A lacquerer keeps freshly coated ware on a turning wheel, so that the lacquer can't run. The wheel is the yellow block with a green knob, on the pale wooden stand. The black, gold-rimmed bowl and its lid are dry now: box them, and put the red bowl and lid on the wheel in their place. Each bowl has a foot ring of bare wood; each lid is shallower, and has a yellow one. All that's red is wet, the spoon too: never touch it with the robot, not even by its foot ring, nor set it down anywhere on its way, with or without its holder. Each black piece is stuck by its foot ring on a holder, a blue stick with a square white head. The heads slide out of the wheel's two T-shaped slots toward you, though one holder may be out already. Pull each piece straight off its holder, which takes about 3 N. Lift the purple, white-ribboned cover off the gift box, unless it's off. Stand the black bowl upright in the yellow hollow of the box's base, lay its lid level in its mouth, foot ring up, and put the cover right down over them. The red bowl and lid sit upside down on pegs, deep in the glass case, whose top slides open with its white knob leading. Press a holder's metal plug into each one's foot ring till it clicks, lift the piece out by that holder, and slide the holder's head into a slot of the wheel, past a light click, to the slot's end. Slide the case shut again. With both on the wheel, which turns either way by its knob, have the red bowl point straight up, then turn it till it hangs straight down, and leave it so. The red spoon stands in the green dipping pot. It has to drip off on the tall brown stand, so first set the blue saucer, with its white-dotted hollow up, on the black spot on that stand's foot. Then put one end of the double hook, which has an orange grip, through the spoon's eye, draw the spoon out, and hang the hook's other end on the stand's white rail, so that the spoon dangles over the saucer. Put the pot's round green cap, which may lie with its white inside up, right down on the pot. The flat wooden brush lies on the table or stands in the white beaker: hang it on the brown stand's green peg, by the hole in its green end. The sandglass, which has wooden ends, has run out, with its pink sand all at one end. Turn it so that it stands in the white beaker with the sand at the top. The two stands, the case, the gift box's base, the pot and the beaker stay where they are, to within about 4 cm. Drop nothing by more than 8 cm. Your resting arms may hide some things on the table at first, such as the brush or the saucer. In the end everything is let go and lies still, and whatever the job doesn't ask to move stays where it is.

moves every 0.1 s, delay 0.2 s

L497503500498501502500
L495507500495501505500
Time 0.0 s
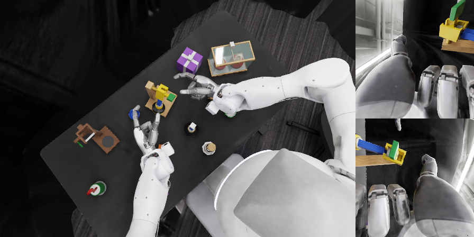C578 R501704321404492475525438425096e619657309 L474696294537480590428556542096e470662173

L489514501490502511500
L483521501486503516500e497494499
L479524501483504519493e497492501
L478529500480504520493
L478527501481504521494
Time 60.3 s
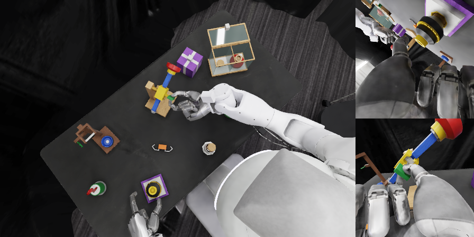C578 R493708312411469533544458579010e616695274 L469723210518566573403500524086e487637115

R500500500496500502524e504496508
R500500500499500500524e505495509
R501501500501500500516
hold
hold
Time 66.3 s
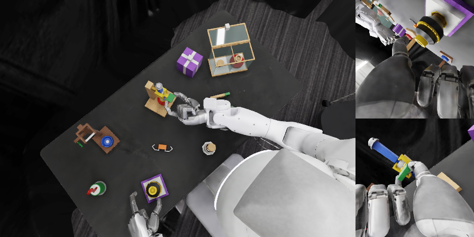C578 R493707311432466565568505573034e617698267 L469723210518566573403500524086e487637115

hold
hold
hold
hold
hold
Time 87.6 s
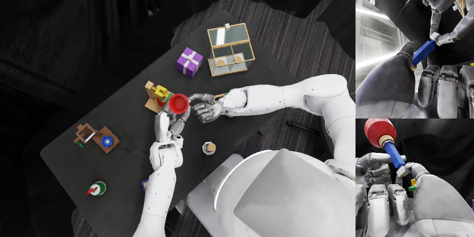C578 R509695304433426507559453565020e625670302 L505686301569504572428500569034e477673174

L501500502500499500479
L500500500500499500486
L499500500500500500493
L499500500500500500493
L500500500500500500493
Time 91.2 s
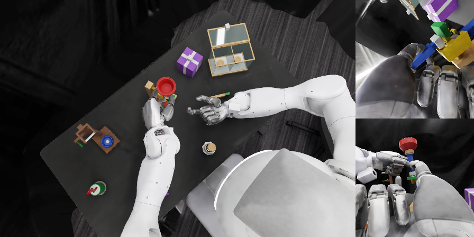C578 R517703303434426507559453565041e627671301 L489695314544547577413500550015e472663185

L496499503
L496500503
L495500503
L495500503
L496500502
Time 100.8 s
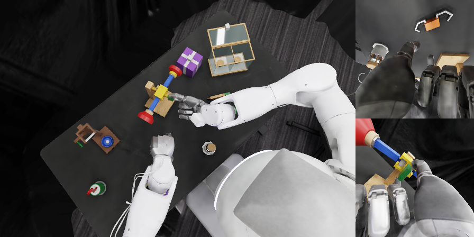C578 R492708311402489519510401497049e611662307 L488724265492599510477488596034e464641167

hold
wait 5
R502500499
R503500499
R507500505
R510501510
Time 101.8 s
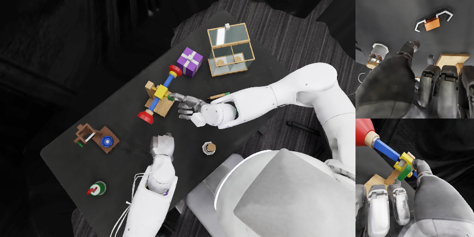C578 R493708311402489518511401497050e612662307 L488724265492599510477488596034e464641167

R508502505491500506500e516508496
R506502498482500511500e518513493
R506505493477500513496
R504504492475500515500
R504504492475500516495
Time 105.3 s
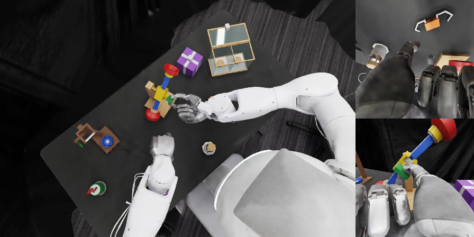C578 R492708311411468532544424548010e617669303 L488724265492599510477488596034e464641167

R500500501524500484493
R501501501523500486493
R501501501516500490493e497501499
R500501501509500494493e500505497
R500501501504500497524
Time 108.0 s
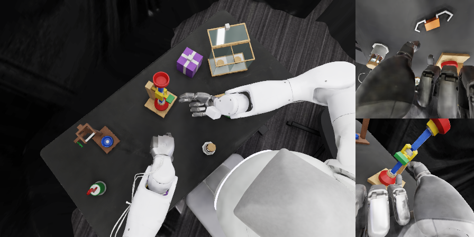C578 R504709311400493504507401511030e625659308 L488724265492599510477488596034e464641167

hold
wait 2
R494499499
R488499499
R481498500500501500500
R477498500
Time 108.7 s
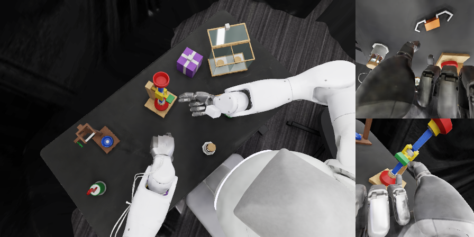C578 R502709311400494502507401511030e624659308 L488724265492599510477488596034e464641167

R480498499
R486499499
R492499500500500500483
R495499500499500500483
R498500500500500499480
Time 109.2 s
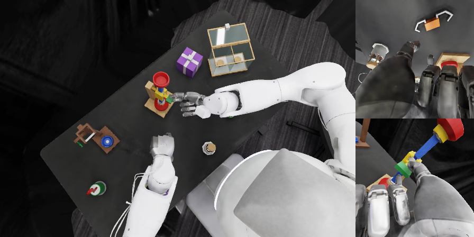C578 R493708311400493503507401511026e616661308 L488724265492599510477488596034e464641167

R500501500500500499488
R500501500500500500492
R500501500500500500493
R500501500500500500493
R500501500506500496493
R500500500512500492493
R500500500508501494524
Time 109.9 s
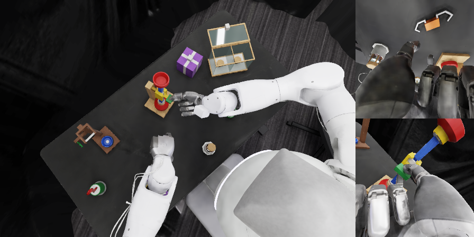C578 R492708311400495503506401509010e615661308 L488724265492599510477488596034e464641167

R500501500502501499524
R500501500500500500516
hold
hold
hold
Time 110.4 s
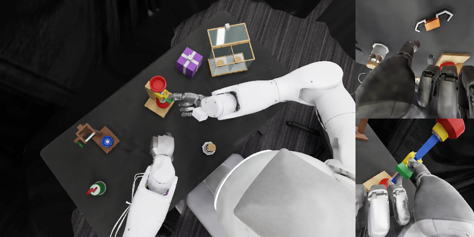C578 R492708311400500503500400501029e613660308 L488724265492599510477488596034e464641167

hold
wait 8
R502500500
R504500500
R510500499
R515500499
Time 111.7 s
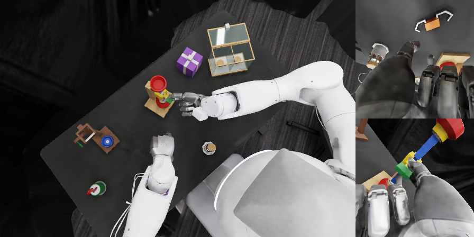C578 R493708311400500503500400501029e615660308 L488724265492599510477488596034e464641167

R523499504502499499500
R531499508504498498500
R534497527512493493500
R535495544519488489500
R535492552522487488500
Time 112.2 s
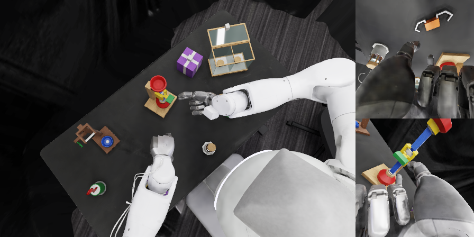C578 R504708314400504500496400494029e624655309 L488724265492599510477488596034e464641167

R535493550521487487500
R535493550521488487500
R534493549522488488500
R534494549522487487505
R533494548521486487505
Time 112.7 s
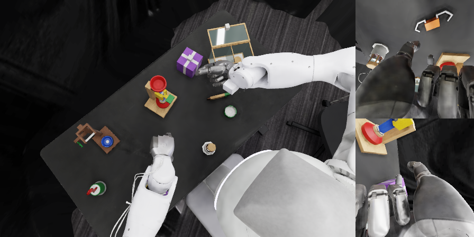C578 R523705340407531483480414453029e634639311 L488724265492599510477488596034e464641167

R534494550522486487500
R534495549522487487500
R534497548522487487500
R533499547522486487500
R532502546522486487505e490494503
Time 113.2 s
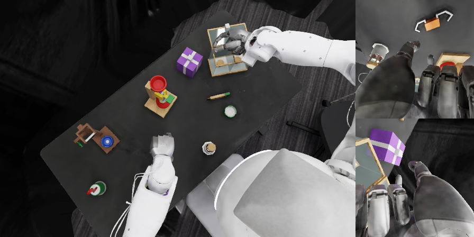C578 R541702367423561480479448417034e637633311 L488724265492599510477488596034e464641167

R531504546522486487505e486496504
R527503542521487487500
R526504538519488488500
R518503526512491492500
R510503515507495495500
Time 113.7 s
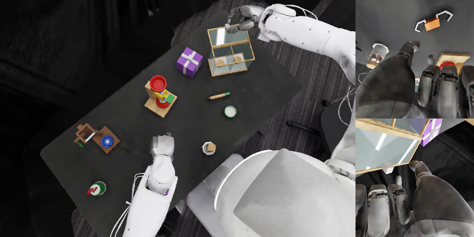C578 R558703393445583495495491401037e632631312 L488724265492599510477488596034e464641167

R503502506503497498500
hold
hold
hold
hold
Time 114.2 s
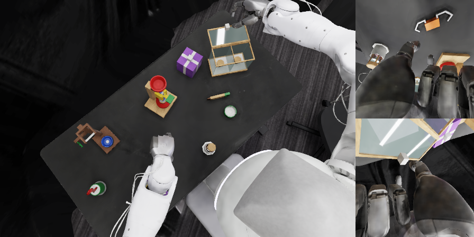C578 R562704399451587500502500400037e628633313 L488724265492599510477488596034e464641167

R497505499
R495510498
R491515499
R489519499
R490516499
R493511500
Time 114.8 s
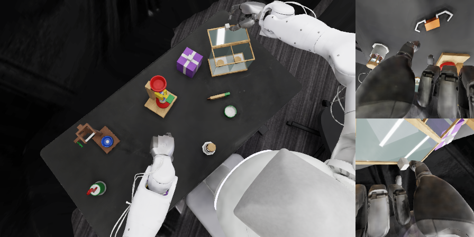C578 R560709398451587499502500400037e626635313 L488724265492599510477488596034e464641167

R495506500501501500488
R497504500500501500488
R499502500500500500477
R500500500500500500483
R500500500500500500490
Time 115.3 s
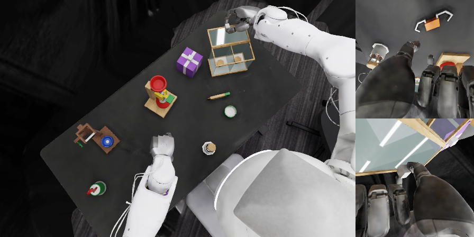C578 R557713398451587500501500400024e622638314 L488724265492599510477488596034e464641167

R500500500500500500490
R500500500500500500490
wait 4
R501500494
R502500488
R505500479
R506500472
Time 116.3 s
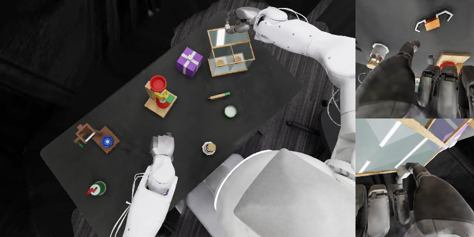C578 R557713396451587500501500400021e624637313 L488724265492599510477488596034e464641167

R506499471
R507499472
R506500473
R505500475
R504500483
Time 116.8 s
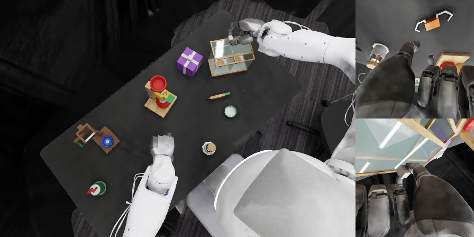C578 R560713382451587500501500400021e636632311 L488724265492599510477488596034e464641167

R503500490
R501500496500500500514
R500500499500500500509
hold
hold
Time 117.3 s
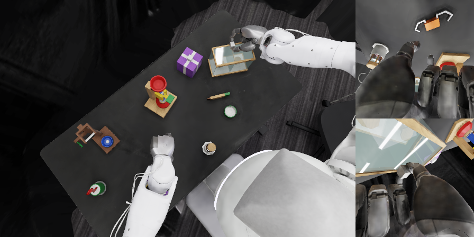C578 R562714375451587500501500400025e642631309 L488724265492599510477488596034e464641167

hold
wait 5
R501499500500500500513 L496504498498502504500
R502497500500500500513 L492509497496504507500
R504494500500500500506 L485518495492507513500
R505491500 L479524493489510518500
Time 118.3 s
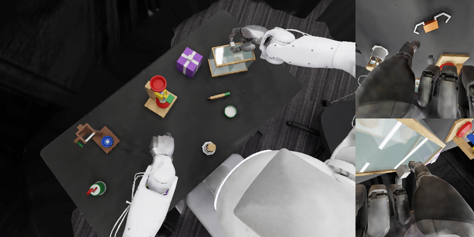C578 R562713375451587500501500400035e643631309 L487725264488599509479489597034e464641168

R509485501 L485519495491508514505
R513479501 L491513497494505509505
R511482500 L495506498497502505500
R507488500
R503494500
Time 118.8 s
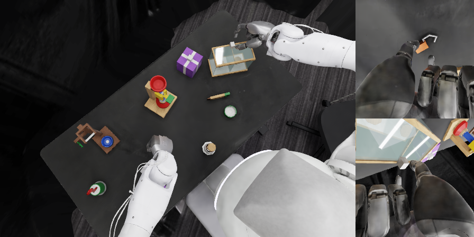C578 R566706375451587500501500400038e648629306 L480734262466594498492500600038e464641175

hold
hold
hold
L502506502
L503511503500502500500
L506518504
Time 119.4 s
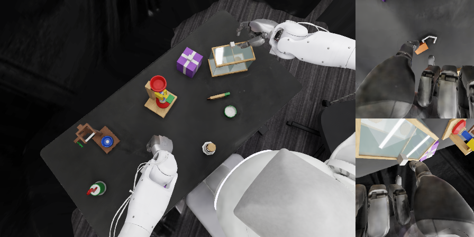C578 R567704375451587500501500400038e650629305 L479734262465594497492500600038e464641176

L507522505500502500500
L507518505
L505513504
L502508502500500499485
L501505500500500499485
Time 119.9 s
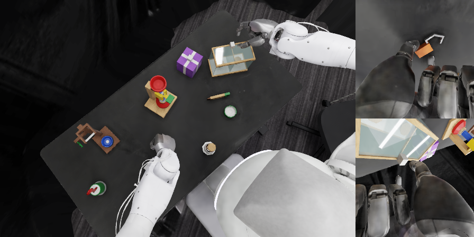C578 R567704375451587500501500400038e650629305 L482743264465594498495500600038e466645181

L500502500500500500477
L500501500500500500485
L500500500500500500492
L501500500500500500492
L501500500500500500492
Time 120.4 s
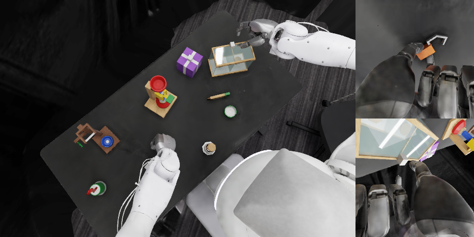C578 R567704375451587500501500400038e650629305 L482745264466594498495500600019e466646182

L500493500
L500485500
L499482500
L500483500
L500490500
L500497500
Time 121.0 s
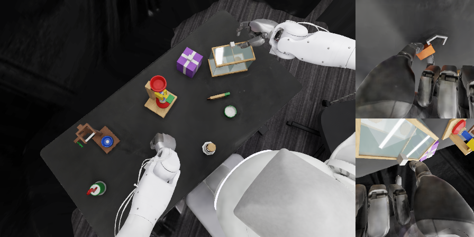C578 R567704375451587500501500400038e650629305 L482739264465594498495500600019e465644180

hold
hold
L496498496501498497490
L493496492503496495490
L484491485507490489490
L478487478509486484490
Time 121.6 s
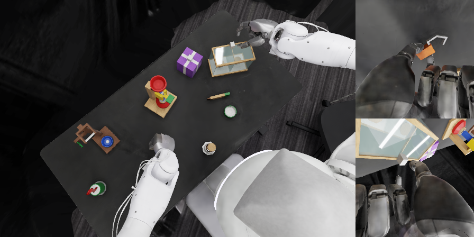C578 R567704375451587500501500400038e650629305 L481737263468595499493499600019e465642176

L472486472510483481490
L470484470511482479490
L466482468511481479490
L463481467511481480490
L460479467511482481490
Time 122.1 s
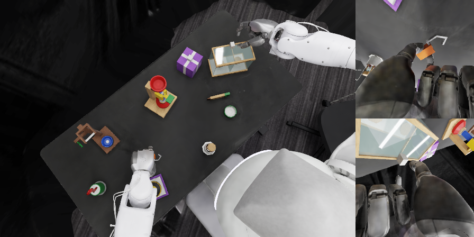C578 R567704375451587500501500400038e650629305 L468729250500599512463489592019e466641153

L457477466511483481490
L455476466511483481490
L455477466511482480490
L457480469511482480490
L459484473511482480490
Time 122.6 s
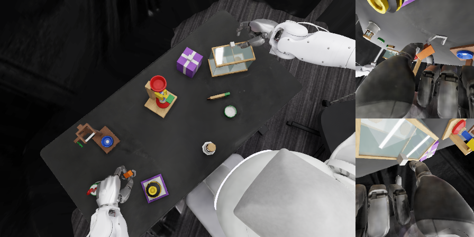C578 R567704375451587500501500400038e650629305 L446717233528589537431492572019e473638134

L462488477511482480490
L464491480511482479490
L468493484511484481490
L470494485510485483490
L479496490507489488490
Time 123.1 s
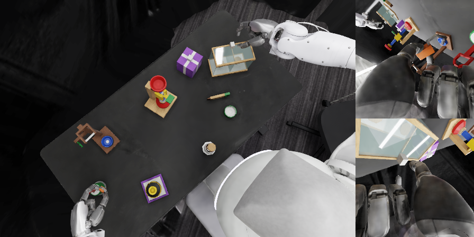C578 R567704375451587500501500400038e650629305 L424709220540564566411511544019e474639131

L488498494504494492490
L495499498502498496490
hold
hold
hold
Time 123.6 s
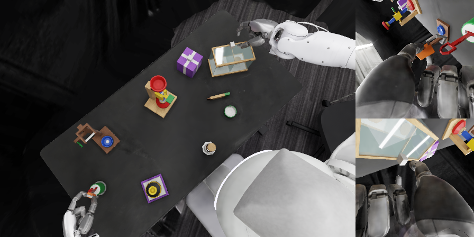C578 R567704375451587500501500400038e650629305 L416707216540550577408522533019e473640133

hold
L496501502501499502490
L492502504502498504490
L491502506502499503490
L490501507
L490500507
L491499506
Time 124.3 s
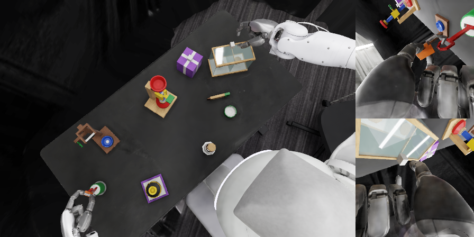C578 R567704375451587500501500400038e650629305 L413708217537550579407518532019e472641136

L496495504
L499491502
L499486499
L500482499
L499480500
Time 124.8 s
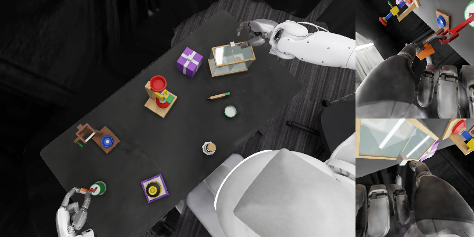C578 R567704375451587500501500400038e650629305 L410705219537550579407518532019e471642138

L499479500
L500479499
L500479499
L499488499
L499497499
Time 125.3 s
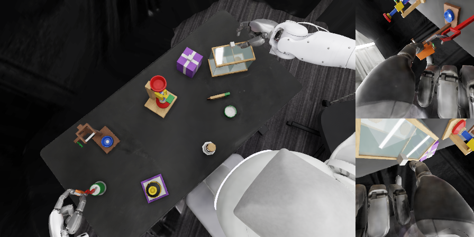C578 R567704375451587500501500400038e650629305 L410694219537550579407518532019e473638133

hold
hold
hold
hold
hold
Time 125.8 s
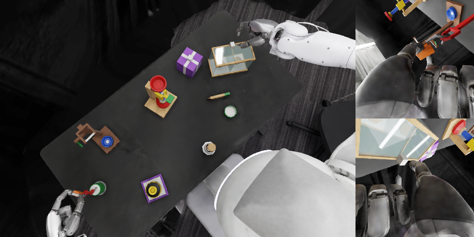C578 R567704375451587500501500400038e650629305 L410692219537550579407518532019e474638132

hold
L502498506501499500490
L504496512503497499490
L506495521506495498490
L508496528507494498490
L509501531506494499490
L508506531505494499490
L509509531505495498490
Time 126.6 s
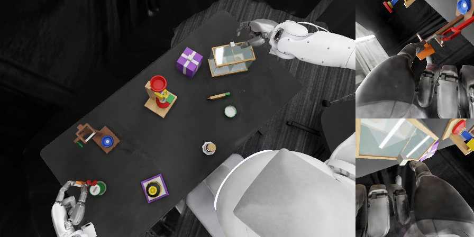C578 R567704375451587500501500400038e650629305 L413691229531542585405517526019e473638133

L509510531505496498490
L509510531504496499490
L509508532504496499490
L509508532504496499490
L510508532504496499490
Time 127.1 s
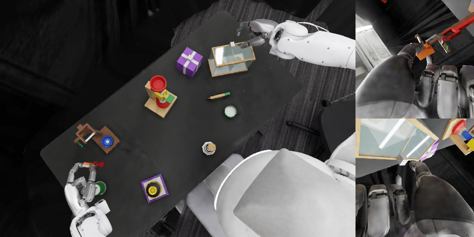C578 R567704375451587500501500400038e650629305 L417695245524534591403518519019e470642141

L510507531504497499490
L510507531504497499490
L508505524503497499490
L506504517e501512510
L502502509e501509504
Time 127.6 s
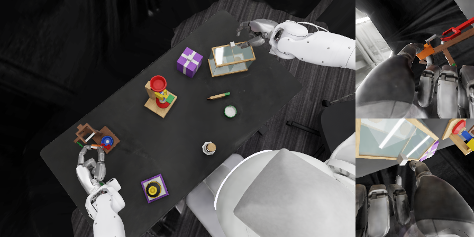C578 R567704375451587500501500400038e650629305 L421699261518527595403519513019e467647152

L501502502
hold
hold
hold
hold
hold
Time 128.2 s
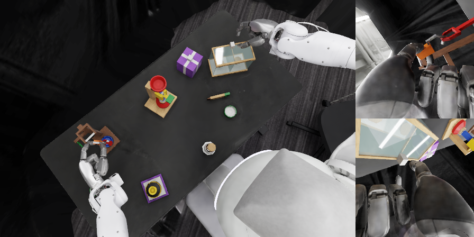C578 R567704375451587500501500400038e650629305 L422700265518526595403519513019e467650154

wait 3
L497500503501499500490
L494500505
L496500504
L496500504
L495500505
L496500505
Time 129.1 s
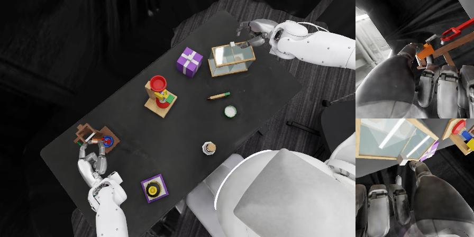C578 R567704375451587500501500400038e650629305 L420700266516526595402519512018e467651156

L497500504
L498499503
L498499503e502506501
L497500503e502507501
L497502502
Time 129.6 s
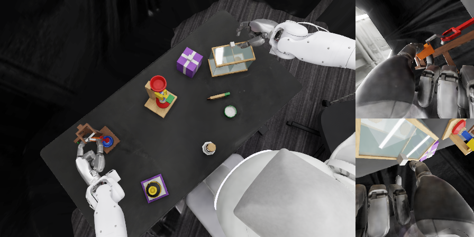C578 R567704375451587500501500400038e650629305 L419700268516525595402518512018e467652158

L498500503
L498500503
L498500503
L498500503
L499501502
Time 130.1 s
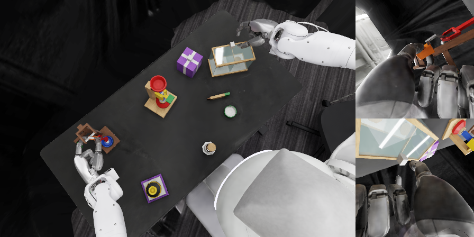C578 R567704375451587500501500400038e650629305 L417700269516526595402519512018e467654159

L499503501
L500504500
L501503501
L500503501
L500503500e503508500
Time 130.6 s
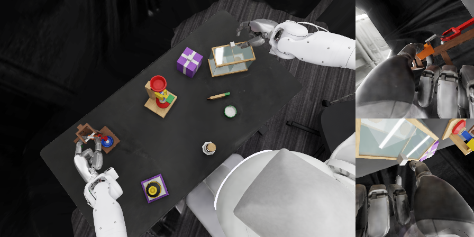C578 R567704375451587500501500400038e650629305 L416702270516526595402519512018e468655160

Le503507499
L500502500500500500514
L500500500500500501509
L500500500501500500505
hold
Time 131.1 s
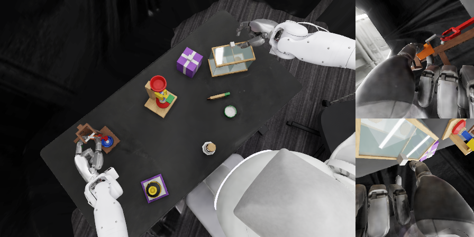C578 R567704375451587500501500400038e650629305 L416703270516526595402518512022e468656160

hold
hold
hold
hold
hold
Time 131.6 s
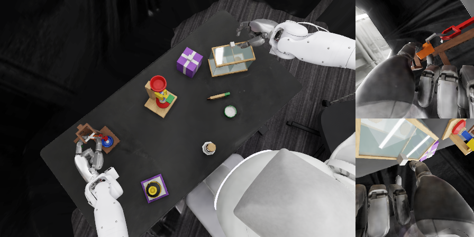C578 R567704375451587500501500400039e650629305 L416703270516525595402518512024e468657160

hold
hold
hold
hold
hold
hold
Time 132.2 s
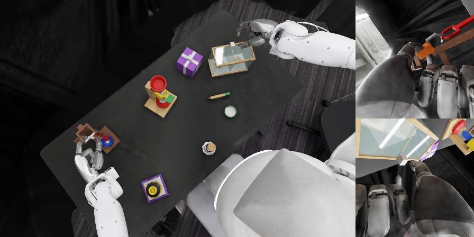C578 R567704375451587500501500400039e650629305 L416703270516525596402518512024e468657160

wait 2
R494501499500497500500 L500499499499500500505
R488502498501495499500 L500499498499500500505
R472503494502489497500 L498500493
R459505492503483496500 L498501489
R449507490504480496500 L498501481
R445509490504479496500 L498501476
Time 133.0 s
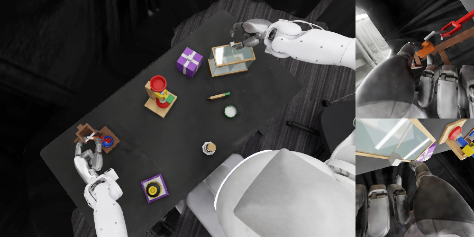C578 R559705374453588496514502401039e643629308 L416702268516525595402518512027e468656159

R443511489503479496505 L497501479
R443512489503479495505 L498501486
R448512490504480496500 L499501493
R453513491503481496500 L500501498e502505497
R469510494502487497500 Le503506497
